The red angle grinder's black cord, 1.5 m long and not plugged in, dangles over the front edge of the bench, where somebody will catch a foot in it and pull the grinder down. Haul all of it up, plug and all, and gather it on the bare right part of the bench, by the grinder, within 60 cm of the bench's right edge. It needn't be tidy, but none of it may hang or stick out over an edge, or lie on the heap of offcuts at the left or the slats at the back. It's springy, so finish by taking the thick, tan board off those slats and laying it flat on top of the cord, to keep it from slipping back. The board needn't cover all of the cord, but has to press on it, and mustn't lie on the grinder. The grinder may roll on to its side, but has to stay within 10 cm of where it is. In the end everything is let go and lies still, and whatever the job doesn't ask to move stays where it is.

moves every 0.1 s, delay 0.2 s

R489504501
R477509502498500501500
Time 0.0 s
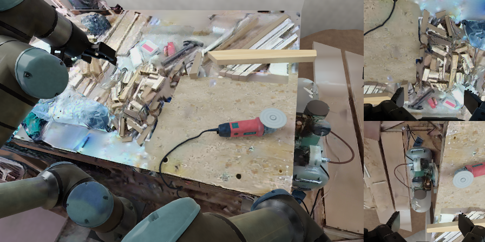C552 R601598339512589544404499529088 L422598392513588546403501526088

R456517503496500501494
R444521504495500501494
R431526505495501501490
R426527505495501502495
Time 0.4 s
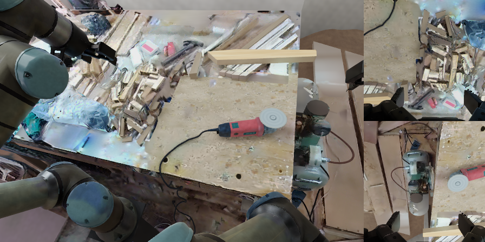C552 R594601340511590542404499529088 L422598392513588546403501526088

R423529505494501502491
R423529505494500502495
R423530506494500502491
R423529506494500502500
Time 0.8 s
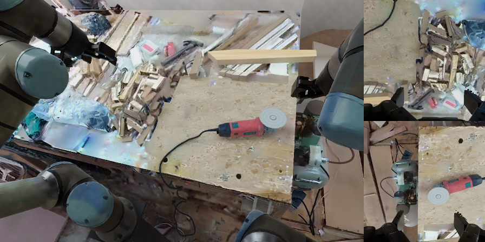C552 R568610341510593536405499530077 L422598392513588546403501526088

R423529505494501502491
R424529505494501501495
R424528506494501501491
R424529506494500502495
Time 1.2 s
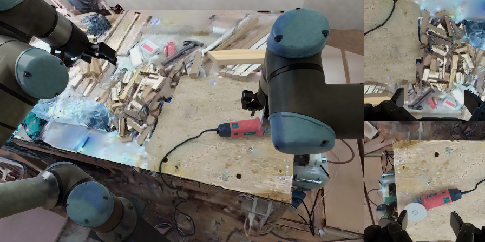C552 R537622343508596528405499530066 L422598392513588546403501526088

R423529506494500502491
R423529505494500502495
R423528506494501501491
R423529505494501502500
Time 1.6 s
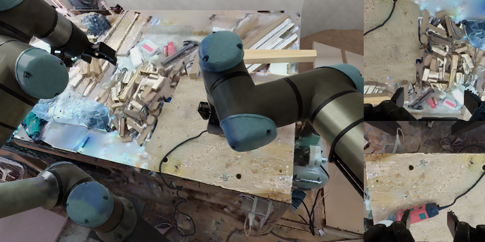C552 R509633345506598520405499531057 L422598392513588546403501526088

R425533505495501502491
R426538504494500502495
R433543502494500502491
R437546501494500502495
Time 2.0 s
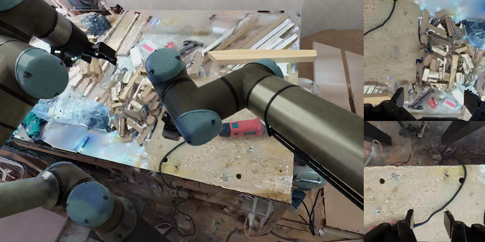C552 R482644347504599513405500532048 L422598392513588546403501526088

R445549499495501502492
R448551499495501502500
R457550498495501502493
R462548498495500501500
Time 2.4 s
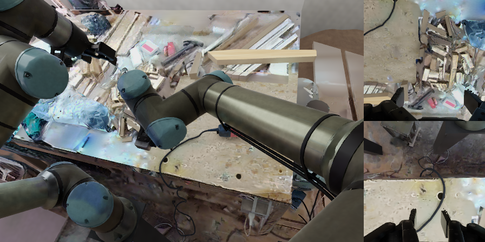C552 R460661347502600506405500532039 L422598392513588546403501526088

R474536498496500501500
R482526498
R493512499
R496506499
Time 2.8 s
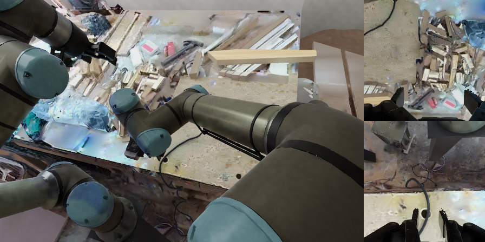C552 R448676346501600501405501532034 L422598392513588546403501526088

hold
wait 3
R501512500500493500500
R502523500500486500500
R503534499500482500500
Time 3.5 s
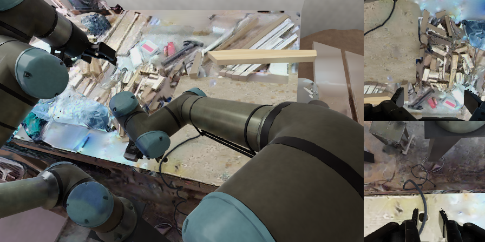C552 R447679346500600500405500532034 L422598392513588546403501526088

R503535500500483500500
R502532500500490500500
R502528501499495500500
R501522500
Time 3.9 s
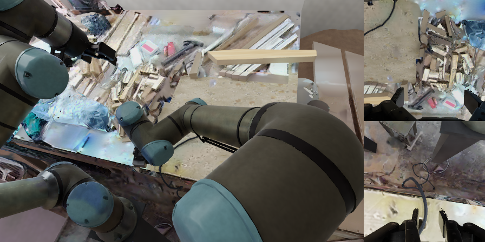C552 R447690346500600500401500513034 L422598392513588546403501526088

R501520500
R501512500
R501506500
R501501500500500500467
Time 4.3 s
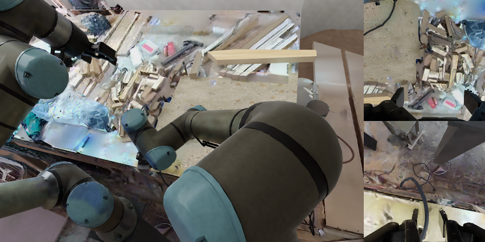C552 R447698346500600500401500510034 L422598392513588546403501526088

R501500500500500500467
R501500500500500500468
R500500500500500500482
R500500500500500500494
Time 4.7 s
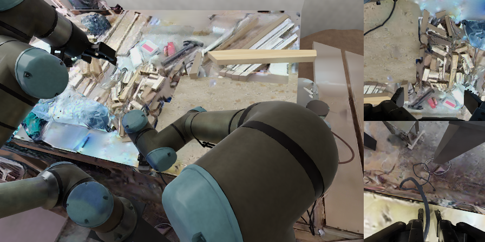C552 R447698346500600500401500510012 L422598392513588546403501526088

R500500500500500500494
R500500500500500500494
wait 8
R501490504500507500494
R502479508500515500494
R505465519501528500494
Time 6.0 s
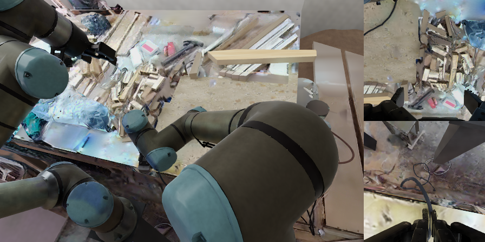C552 R447698346500600500401500511006 L422598392513588546403501526088

R507460526501535500494
R512464541501542500494
R516472549500543500494
R520484559500544500494
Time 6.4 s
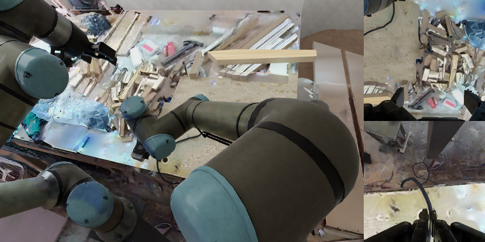C552 R449687353500600500410500544006 L422598392513588546403501526088

R521491561500544500494
R522495563500544500494 L503509494498500501500
R523496563500544500494 L506517488496500501500
R525499562500544499494 L512533478493500502491
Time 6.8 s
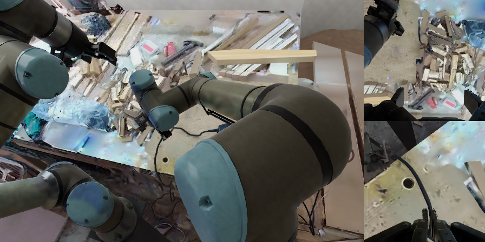C552 R455681370500600500440500580006 L422598392513588546403501526088

R527501561500544499494 L515540473491501503491
R529504557500544499494 L518549467489501504484
R531505555500543500494 L518550465488501504493
R531509550500542500494 L519553464488500503486
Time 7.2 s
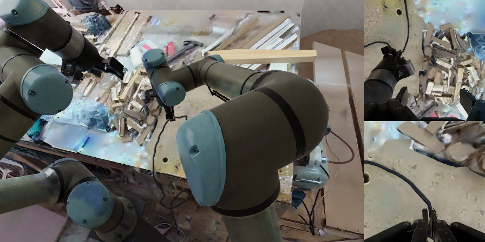C552 R463680393500600500492500600006 L426607385511591539403501526079

R532510547500541500494 L519552464488501503493
R533513544499540500494 L519553465488501504487
R533514543499540500495 L519552465488501504494
R535516542500539500495 L520554466488500504487
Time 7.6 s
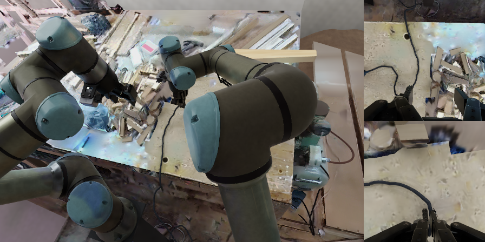C552 R474682412500600501543499590006 L433626373508596525404501527064

R536517541501539500495 L520554467488501504493
R536516539501538500495 L519553472488501504487
R535516539500538500495 L518552474489501503494
R528513532500531500495 L517551478489500503488
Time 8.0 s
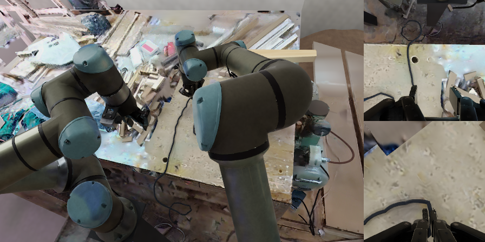C552 R488689428500600500584500554006 L441647359502600509404500528051

R523512525500524500495 L518551479490501503494
R511506512500512500500 L516548484490501504490
R505503506500505500500 L515545485491501503495
L511533490493500502493
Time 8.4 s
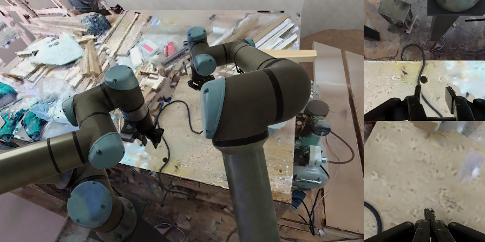C552 R497693438500600500598500522000 L447663352499600497404500529039

R500500500 L500500500500500500500
L500500500500500500500
hold
L503511497
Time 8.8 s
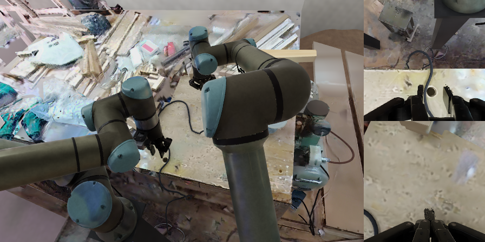C552 R498693440500600500598500518000 L450674349497599489404500529032

hold
hold
hold
hold
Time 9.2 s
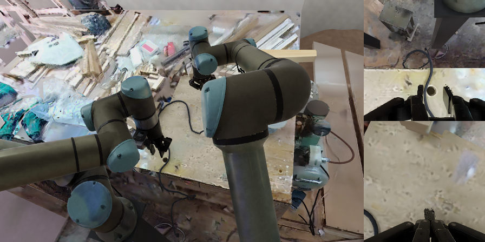C552 R498693440500600500598500518000 L451675349497599489404500530032

hold
hold
hold
hold
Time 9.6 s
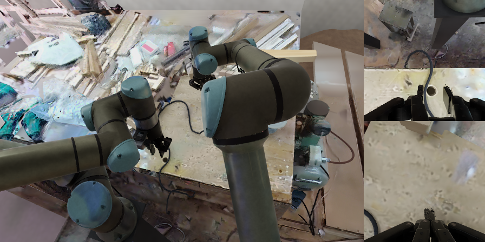C552 R498693440500600500598500518000 L451675349497599489404500530032

hold
hold
hold
hold
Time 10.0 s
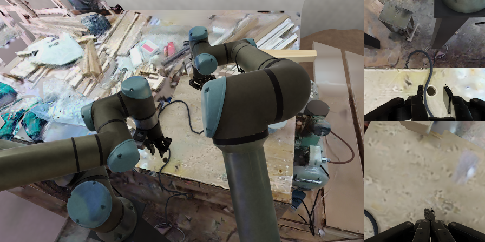C552 R498693440500600500598500518000 L451675349497599489404500530032

hold
hold
hold
hold
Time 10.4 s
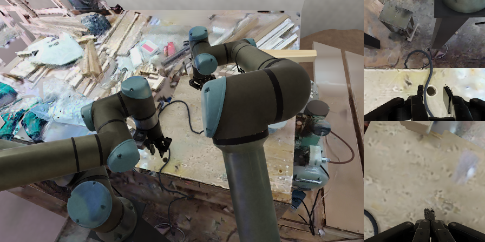C552 R498693440500600500598500518000 L451675349497599489404500530032

hold
hold
hold
hold
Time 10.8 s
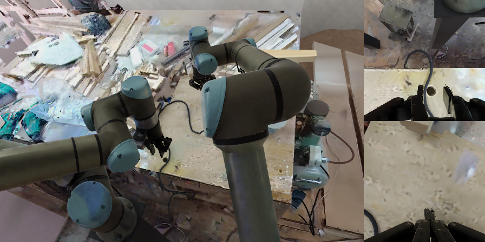C552 R498693440500600500598500518000 L451675349497599489404500530032

hold
hold
hold
hold
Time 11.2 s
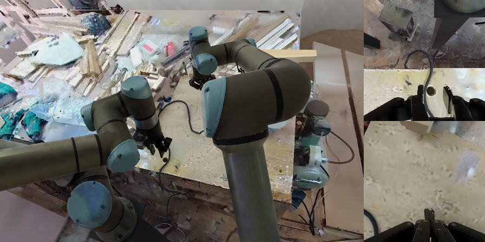C552 R498693440500600500598500518000 L451675349497599489404500530032

hold
hold
hold
hold
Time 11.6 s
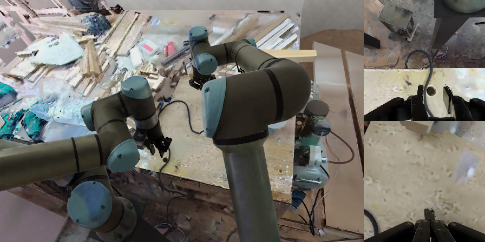C552 R498693440500600500598500518000 L451675349497599489404500530032

hold
hold
hold
hold
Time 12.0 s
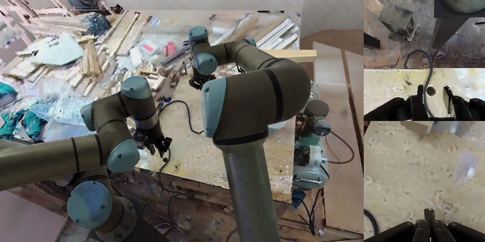C552 R498693440500600500598500518000 L451675349497599489404500530032

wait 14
R502487499500500503500
R503474498499501506500
R508450495498501511514
R511436493497501514508
R517424489498501517515
R521423486498502518500
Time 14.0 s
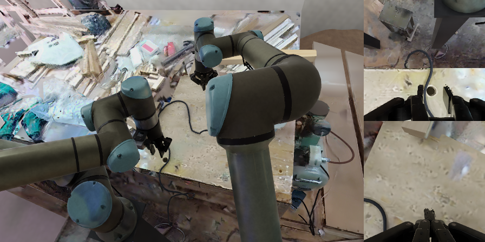C552 R500682438491600498598509517007 L451675349497599489404500530032

R529427479498502519513
R534430475497502519507
R541438468497502519512 L499509498501507499500
R545443465497502519506 L499519496503514498500
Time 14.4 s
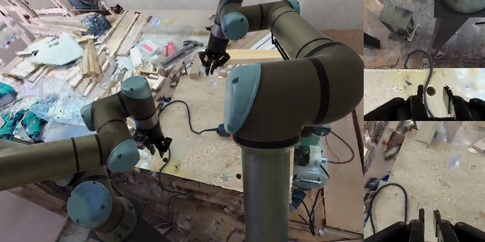C552 R508655433469595496594531514019 L451675349497599489404500530032

R551451460497502518510 L498527494504521497500
R554455459497501518505 L499527494505521497500
R557462456497501517510 L499527495504521497494
R558464455498501518506 L499527496504520497494
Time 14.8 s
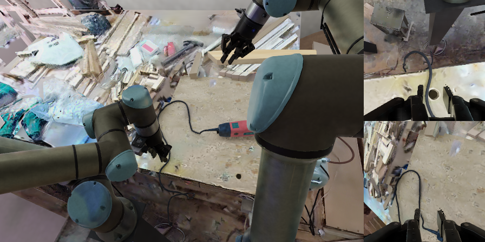C552 R525634420448585493584553510030 L450681347497600492411501546032

R558466454498502517510 L499523498502513498493
R558465455498502517505 L499519498501505500500
R558466455497502517510 L500516499
R558465455498502517506 L500516499
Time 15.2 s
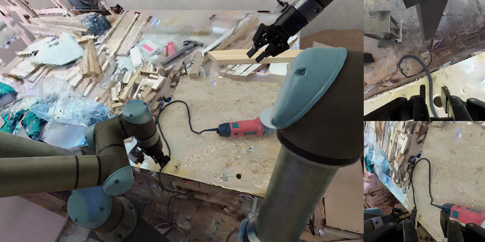C552 R545621404430571492571570507040 L450690346499600497422502563026

R559465455498502517510 L500516500
R559465455498502517505 L500515500
R558466456497501517510 L500510500
R557468457497501517505 L500504500
